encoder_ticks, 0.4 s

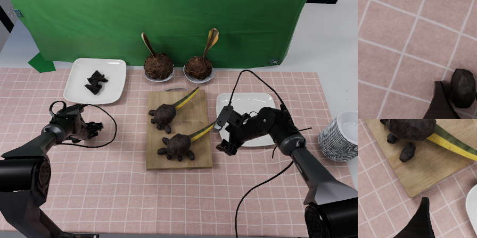R joints 11 89 -65 24 55 -62, 323 -155 134, 19 37 -91, 89 -46 0, 70. L joints 3 105 -58 2 29 -19, 382 329 16, 31 5 -95, 35 -93 7, 39. Camera -28 0 863, 50 -1 -87, 2 -100 2
2176,3063,1310,2322,2670,1340,70,2079,3245,1385,2076,2376,1827,39

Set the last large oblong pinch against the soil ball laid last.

2176,3063,1310,2322,2670,1340,70,2075,3245,1384,2084,2376,1823,7
